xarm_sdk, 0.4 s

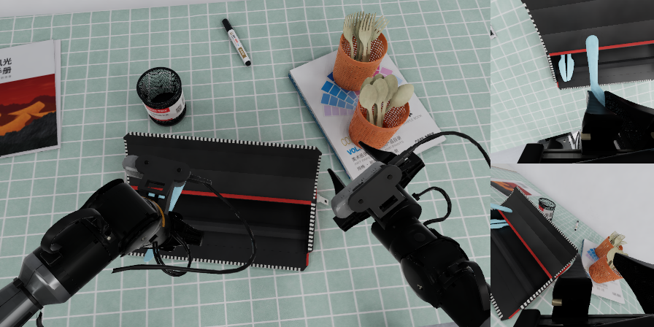R 293 -208 198, 86 28 -43, 46 -78 42, 54. L 234 91 150, 17 -2 -98, -33 -94 -4, 21. Camera 66 -28 785, 38 -3 -92, -11 -99 -1
right.set_servo_cartesian([293.2, -207.6, 198.4, 135.6, -53.3, 68.9])
right.set_gripper_position(461)
left.set_servo_cartesian([234.0, 90.8, 149.8, -177.7, -9.9, -19.8])
left.set_gripper_position(181)

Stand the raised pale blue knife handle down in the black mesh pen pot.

right.set_servo_cartesian([257.3, -162.0, 212.2, 102.4, -52.6, 108.8])
right.set_gripper_position(467)
left.set_servo_cartesian([271.6, -1.8, 211.1, -198.7, -8.4, 2.5])
left.set_gripper_position(91)
